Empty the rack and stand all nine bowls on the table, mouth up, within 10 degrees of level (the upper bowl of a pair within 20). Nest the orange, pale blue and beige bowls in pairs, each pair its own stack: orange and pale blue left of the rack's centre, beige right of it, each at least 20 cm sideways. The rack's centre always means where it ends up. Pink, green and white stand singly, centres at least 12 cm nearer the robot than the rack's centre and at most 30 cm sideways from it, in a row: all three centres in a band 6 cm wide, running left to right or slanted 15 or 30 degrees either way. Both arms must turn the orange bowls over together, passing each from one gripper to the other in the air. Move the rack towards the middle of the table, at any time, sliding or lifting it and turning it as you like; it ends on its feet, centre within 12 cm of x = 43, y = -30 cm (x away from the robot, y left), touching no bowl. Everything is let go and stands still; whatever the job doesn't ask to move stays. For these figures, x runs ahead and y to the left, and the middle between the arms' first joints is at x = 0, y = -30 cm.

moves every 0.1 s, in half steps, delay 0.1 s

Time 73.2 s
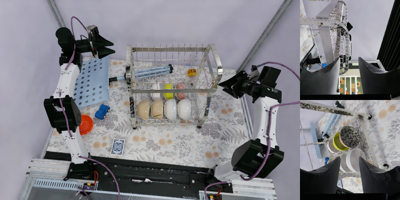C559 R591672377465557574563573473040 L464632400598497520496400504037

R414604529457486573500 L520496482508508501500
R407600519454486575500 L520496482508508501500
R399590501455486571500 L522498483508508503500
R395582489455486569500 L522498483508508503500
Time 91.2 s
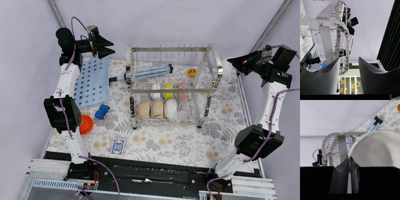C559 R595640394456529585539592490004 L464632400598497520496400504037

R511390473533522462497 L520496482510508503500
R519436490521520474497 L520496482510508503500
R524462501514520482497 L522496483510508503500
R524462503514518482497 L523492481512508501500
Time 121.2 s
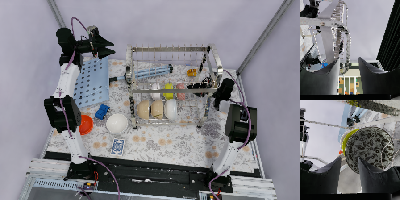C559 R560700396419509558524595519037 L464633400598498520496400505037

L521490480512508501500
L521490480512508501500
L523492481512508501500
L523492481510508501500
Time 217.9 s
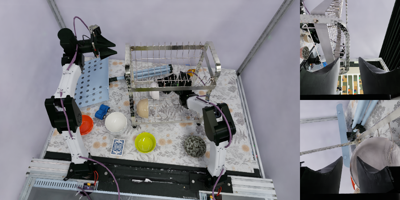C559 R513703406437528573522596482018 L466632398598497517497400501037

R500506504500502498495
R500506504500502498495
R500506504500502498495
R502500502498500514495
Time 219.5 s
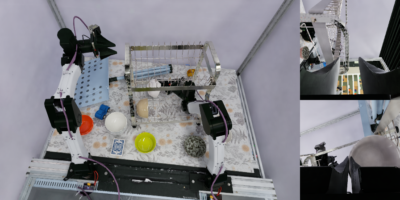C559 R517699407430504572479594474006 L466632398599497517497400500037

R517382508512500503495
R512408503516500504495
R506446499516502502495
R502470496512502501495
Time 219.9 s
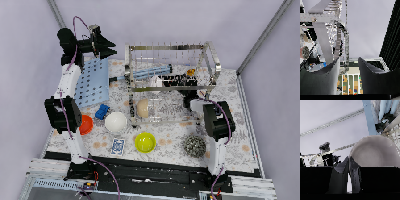C559 R518692408430504572478594474006 L466632398599497517497400500037

R500474496510502501495
R500476496510502501495
R500478496508502501495
R500476498508502501495
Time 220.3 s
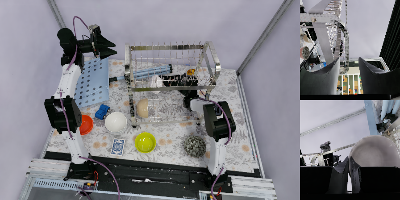C559 R518691408430503572478594475006 L466632398599497517497400500037

R500478498508502501495
R500478498508502501495
R500478498508502501495
R500478498508502501495
R500478496508502501495
R500478498508502501495
R500482496506502501495
R500484496
R500484496
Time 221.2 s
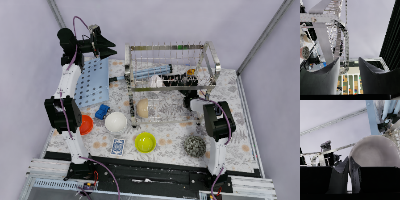C559 R518691408430501572478595477006 L466632398599497517497400500037

R500484496
R500484496
R500484496
R500484496
R500486496
R502486498
R502486498
R502486500
R502486498
R511470477521514497495
R518454454539526491495
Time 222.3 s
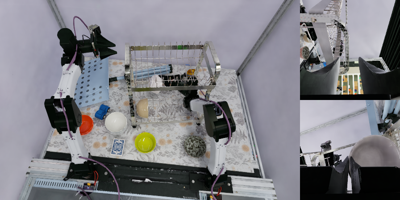C559 R519691408431501572478595477006 L466632398599497517497400500037

R529442417550538484495
R529424395559544479495
R520412375556542473495
R512406371553540466495
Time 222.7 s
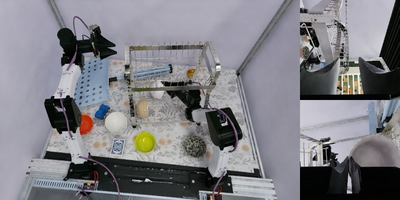C559 R522688393441495581484599495006 L466632398599497517497400500037

R505436366538534454495
R501474363524528440495
R499530365511522425495
R498578369501518409495
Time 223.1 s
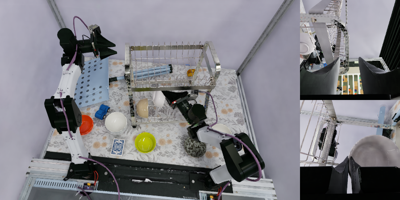C559 R520673368449485585503598519006 L466632398599497517497400500037

R496614389494510401495
R494632403489506394495
R493618425491502394495
R492602433495498397495
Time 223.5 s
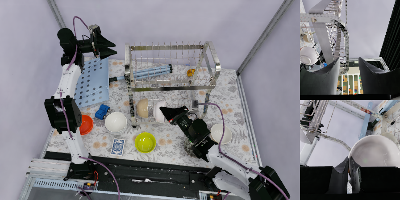C559 R517676347446498584537589526006 L466632398599497517497400500037

R502596436497494397495
R508580438499490399495
R518570440502488402495
R524570438502486402495
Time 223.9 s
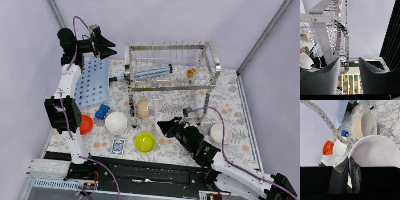C559 R514687334444522580569566530006 L466632398599497517497400500037

R530578441503484400495
R535582444505482398495
R537580450506482402495
R538580454508480404495
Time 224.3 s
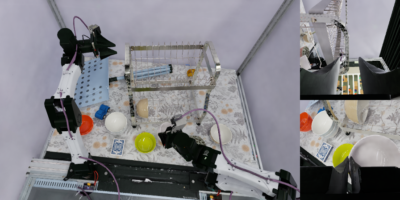C559 R515696323448542574585533541005 L466632398599497517497400500037

R541592459507482412495
R545600465508482418495
R527590481509488445496
R511582495510492465496
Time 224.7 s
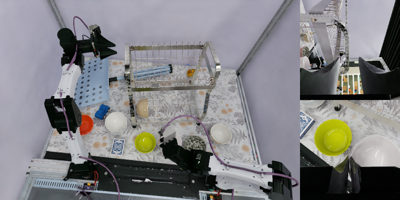C559 R517708315455557569585502553005 L466632398599497517497400500037

R510582503509498477496
R507572507508502485496
R509560507505504489496
R511552507505504489496
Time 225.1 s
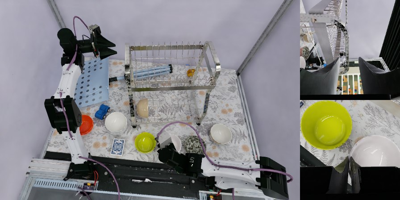C559 R518719313458560568582493556005 L466632398599497517497400500037

R511532507503504490496
R511518507501504490496
R511510505501504490496
R513512506501504490496
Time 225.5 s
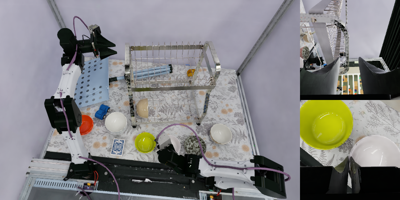C559 R517722314458560568583494556005 L466632398599497517497400500037

R512512503499504490496
R512512503499504490496
R512512503501504490496
R512512501501504490496
R512512503501504490496
R514512504501504490496
R513512506501504490496
R514512504501504490496
R514512504501504490496
R512512503501504490496
R513512506501504490496
R513512506501504490524
R513512506501504490524
R512512503499504490521
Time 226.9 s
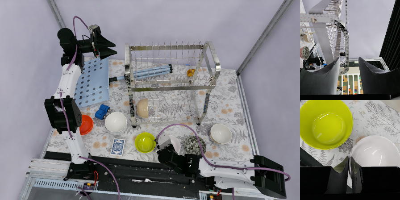C559 R517722314458560568583494556017 L466632398599497517497400500037

R514514502500504488500
R514514502500504488500
R514514502500504488500
R514512504500504488500
R520488501498504484500
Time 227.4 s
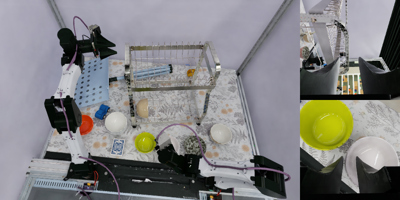C559 R517722314458559569583494556028 L466632398599497517497400500037

R525460497496502481500
R512420501492506497500
R501394504488510513500
R480392528483520540505
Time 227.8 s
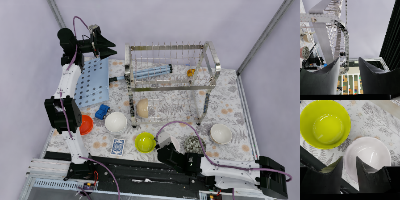C559 R518715314460561569583492555028 L466632398599497517497400500037

R464402546476526560505
R460434563471530569507
R451450570469528573500
R453468573468526577506
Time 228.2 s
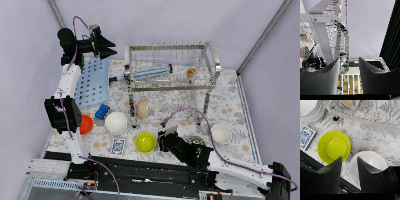C559 R516701323456555571590518541035 L466632398599497517497400500037

R454482575466524576500
R456482577468524581506
R460486578468522581500
R466488580468518581500
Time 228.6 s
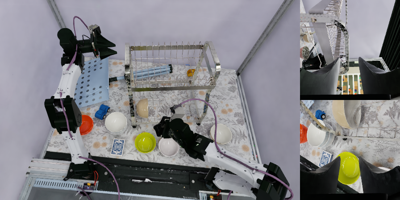C559 R513698337452548573583552520041 L466632398599497517497400500037

R469486583469516583500
R468464593473514587500
R463446598477512590500
R461452598475508588500
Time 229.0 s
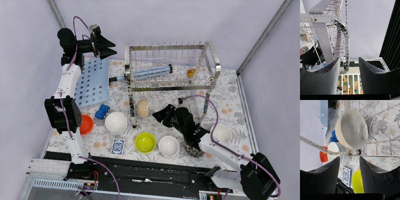C559 R512698352448540575560580499042 L466632398599497517497400500037

R461456600475506586500
R458464595478502576500
R459476586479498568500
R462482566485496553500
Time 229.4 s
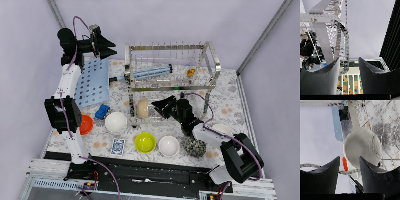C559 R510699367443533575530594481042 L466632398599497517497400500037

R467484550489494541500
R479492524491494523500
R487504504493496509500
R492502499496496503500
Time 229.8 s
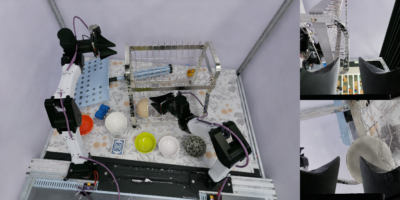C559 R507702374439530573515595473042 L466632398599497517497400500037

R494502499
R494502499
R494502499
R494502499
R494502499
R494502499
R494502499
R496502500
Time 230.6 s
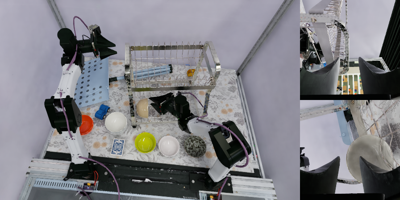C559 R506702374438530572514595473042 L466632398599497517497400500037

hold
R498498502
R498498504
R500498504
R500498502
R500498502
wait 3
R481488510504496502500
R462478517505492507500
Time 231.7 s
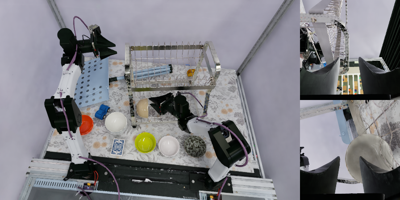C559 R506702374437530572514595472042 L466632398599497517497400500037

R457482523505496507500
R461490521503502504500
R463500509
R463500507502502500500
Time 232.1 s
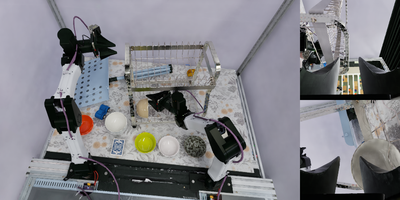C559 R501701378435528571512596473042 L466632398599497517497400500037

R480504501500502498500
R496510498500502496500
R504510497499502496460
R506510497499502496460
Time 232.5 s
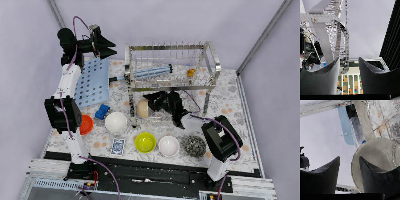C559 R498701378434528570513595473036 L466632398599497517497400500037

R504510497499502496471
R504506499
R504504499502504496500
R504504499502504496500
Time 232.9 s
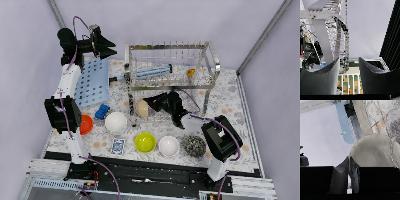C559 R497702377434529569513595472005 L466632398599497517497400500037

R508496499503506510496
R512488498503506527496
R514482498503508537496
R515474496504508545496
R516468498506510547496
R517466496506510549496
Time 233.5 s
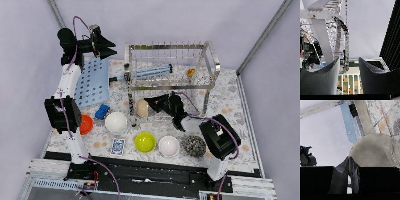C559 R499702377433522571500596470005 L466632398599497517497400500037

R519464496504510545497
R520460499503510541497
R512440500502504529497
R504420500503498521497
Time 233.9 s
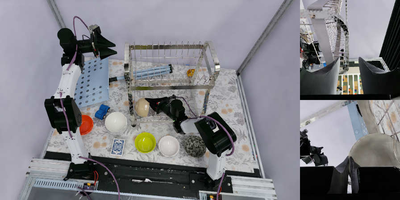C559 R500702377433513573484593468004 L466632398599497517497400500037

R504408500507494511497
R506392499511490505497
R506374501517488506497
R508370501519488506497
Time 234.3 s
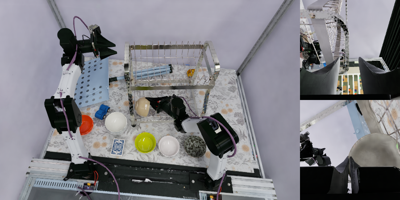C559 R501700377431517571484591463004 L466632398599497517497400500037

R508404501519494508497
R506440497519498510497
R503462492515500510497
R501466490515498508497
